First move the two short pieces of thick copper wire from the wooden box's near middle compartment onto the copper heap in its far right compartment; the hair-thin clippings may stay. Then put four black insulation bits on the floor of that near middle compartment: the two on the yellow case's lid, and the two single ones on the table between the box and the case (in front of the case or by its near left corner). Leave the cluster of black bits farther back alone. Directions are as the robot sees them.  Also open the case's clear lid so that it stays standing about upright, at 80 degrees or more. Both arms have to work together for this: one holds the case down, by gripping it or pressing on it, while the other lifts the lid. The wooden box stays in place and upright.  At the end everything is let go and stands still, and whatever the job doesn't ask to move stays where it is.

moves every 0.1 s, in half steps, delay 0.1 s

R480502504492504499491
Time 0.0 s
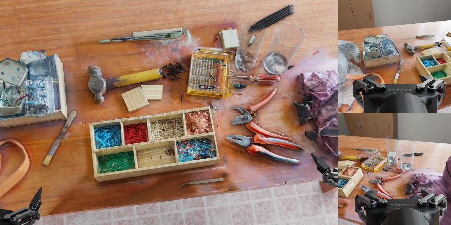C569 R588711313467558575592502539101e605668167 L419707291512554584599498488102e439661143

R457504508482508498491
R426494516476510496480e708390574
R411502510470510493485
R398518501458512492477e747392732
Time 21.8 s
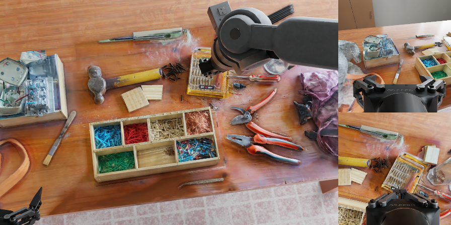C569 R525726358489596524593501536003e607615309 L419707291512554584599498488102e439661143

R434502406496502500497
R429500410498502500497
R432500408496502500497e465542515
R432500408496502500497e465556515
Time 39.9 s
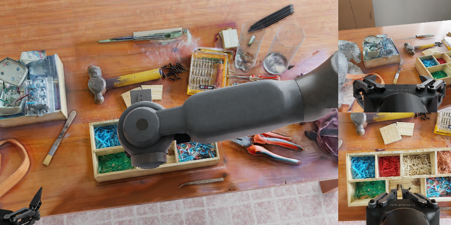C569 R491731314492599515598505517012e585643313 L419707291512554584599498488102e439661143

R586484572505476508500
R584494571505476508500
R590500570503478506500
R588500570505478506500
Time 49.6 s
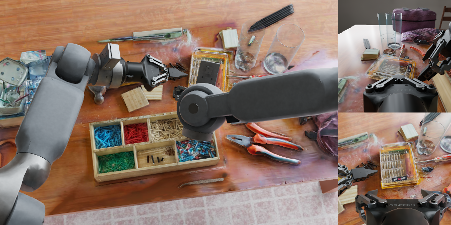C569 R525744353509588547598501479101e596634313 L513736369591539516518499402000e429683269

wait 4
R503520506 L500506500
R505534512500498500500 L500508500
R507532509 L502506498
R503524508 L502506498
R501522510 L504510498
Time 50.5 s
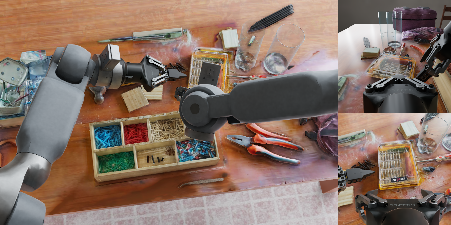C569 R526749355509588547598501479101e596635313 L513737369591539516518499402000e429683269

R501516508 L502508498
R506510504 L502508498
R508506501 L502510498
R510504501 L502512496e497494506
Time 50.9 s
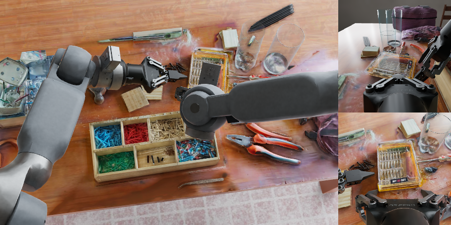C569 R527751356509588547598501479101e596636312 L513739369591539516518499402000e429683269

R506504499 L502512496e497492508
R504502500500492498500 L500512498
R502502504500488498500 L500510500
R501502506502488500500 L502506500
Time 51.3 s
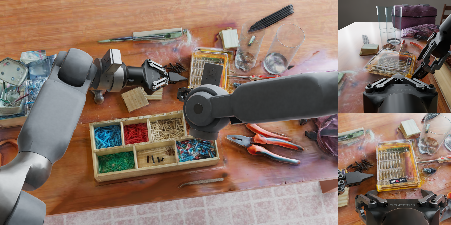C569 R528751356508588548599500484101e597636312 L513741368591539516518499402000e429683269

R501500506504488500500
R500502502502492498500
R496502500
R494502499500500500485
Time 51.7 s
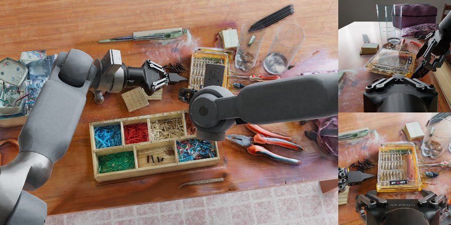C569 R527751357505587549599501489100e598635312 L513742368591539516518499402000e430683270

R496500502500500500485
R498502500498500500488
R498502500498500500489
R498502500500500500489
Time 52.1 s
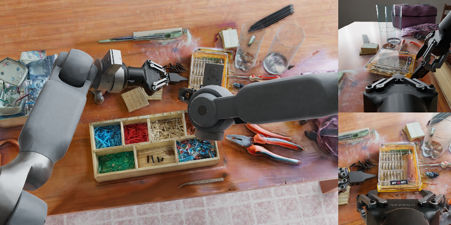C569 R527751357505587549599501488098e598635312 L513741368591539516518499402000e430683270

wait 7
L506500499
L514500499
L516498497
L516498495
L517488493
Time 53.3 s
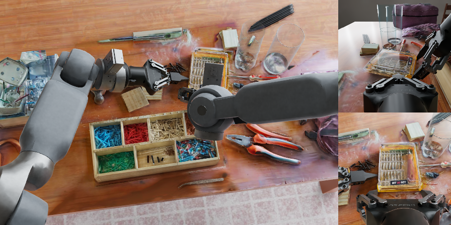C569 R528751358506587550599500488098e598635312 L514742369590540517519499402000e430683270

R496502498 L517478493
R496502498 L519466492
R496502498 L519458494
R496502498 L521458494
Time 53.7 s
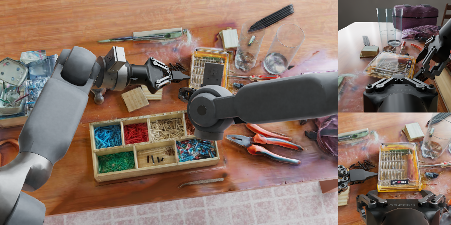C569 R528751358506587550599500488098e598635312 L515737368590540516519499402000e428683269

R496502498 L525456494
R496502498 L529458494
R496502498 L531458493
R494502496 L533462493
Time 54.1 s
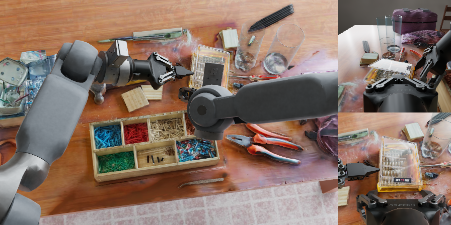C569 R528751358506587550599500488099e598635312 L518730368590540516519499402000e427682268

R494502496 L535464491
R494502496 L537470491
R494502496 L537472489
R494502496 L539476489
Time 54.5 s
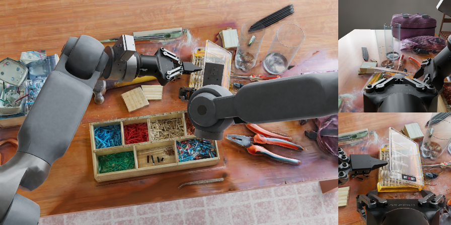C569 R528751358506587550599500487098e598635312 L523724368590539516518499402000e427682268

R494502496 L541480489
R494502496 L539486489
R494502496 L537492491
R494502496 L523500492
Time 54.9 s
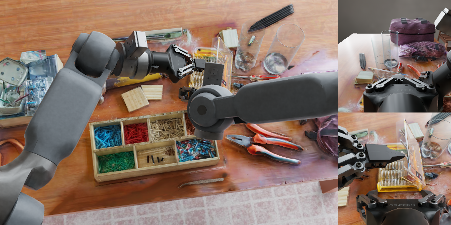C569 R528751358506587550599500487098e598635312 L530719367591538516518499402000e429683269

R494502496 L521502492
R494502496 L521504492
R494502496 L525504490
R494502496 L513506493e497494506
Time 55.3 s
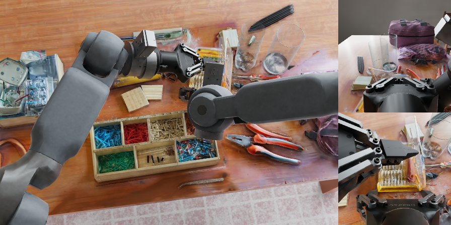C569 R528751358506587550599500487098e598635312 L535718366591538516518499402000e430683270

R494502496 L511508493e496494506
R494502496 L509508493
R494502496 L511508493
R494502496 L513508493
